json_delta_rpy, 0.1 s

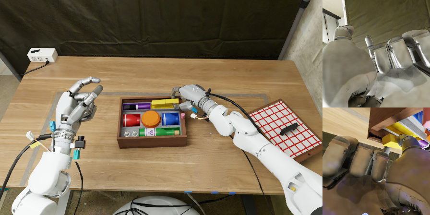R 652 -69 85, 25 45 -86, -96 -4 -29, 16, tips -60 -152 225, -58 -178 226, -31 -147 129, -10 -149 125, 9 -156 118. L 463 156 402, 41 -87 29, 90 34 -26, 31, tips -53 144 218, -50 184 219, -20 149 122, 1 151 118, 20 157 110. Camera 26 -13 889, 59 0 -80, -1 -100 0

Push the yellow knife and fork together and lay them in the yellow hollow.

{"right": {"position": {"x": -0.4, "y": 1.0, "z": -0.7}, "grip": 0.00}, "left": {"grip": 0.36}}
